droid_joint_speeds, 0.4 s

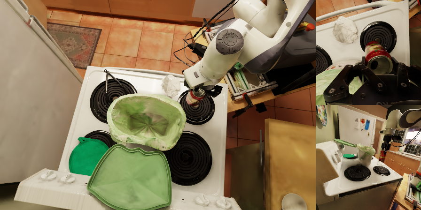R joints 16 -22 15 -135 5 118 -20, 375 243 196, 3 0 -100, -75 66 -3, 66. Camera 624 474 961, -9 -29 -95, -95 31 0

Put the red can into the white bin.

[0.01, -0.01, -0.01, -0.01, 0.00, 0.01, 0.00, 0.25]
